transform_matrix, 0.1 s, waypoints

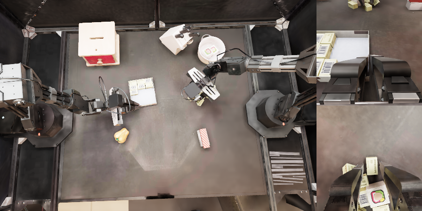R 86 -143 27, -26 33 -91, 78 62 0, 26. L 53 95 28, 10 -90 -42, -99 -11 1, 1. Camera -146 15 917, 22 -1 -98, -4 -100 0
right matrix: -0.563 0.784 -0.261 0.086 0.710 0.620 0.333 -0.143 0.423 0.002 -0.906 0.027; gripper: 0.026
left matrix: 0.058 -0.993 0.099 0.053 -0.421 -0.114 -0.900 0.095 0.905 0.010 -0.425 0.028; gripper: 0.001

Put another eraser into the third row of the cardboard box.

right matrix: -0.572 0.781 -0.249 0.087 0.697 0.624 0.353 -0.138 0.432 0.028 -0.902 0.030; gripper: 0.025
left matrix: 0.047 -0.994 0.096 0.054 -0.427 -0.107 -0.898 0.096 0.903 0.001 -0.430 0.027; gripper: 0.000
